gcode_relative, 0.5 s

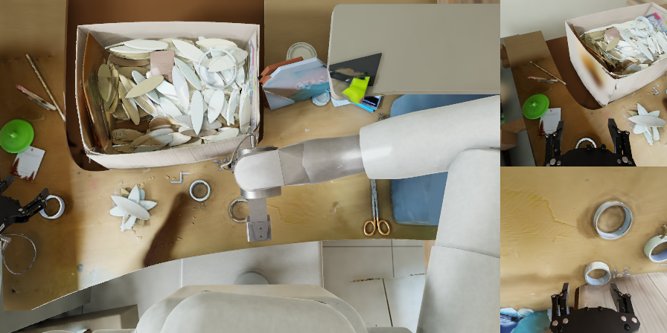R 322 -5 56, 23 2 -97, -4 100 1, 68. L 259 445 145, 76 -29 -58, -35 -94 2, 70. Camera 152 1 988, 17 0 -98, 0 -100 0

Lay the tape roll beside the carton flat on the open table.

T1 G91 G1 X4.1 Y13.4 Z-2.3 A0.2 B-0.9 C-0.1 S70.1
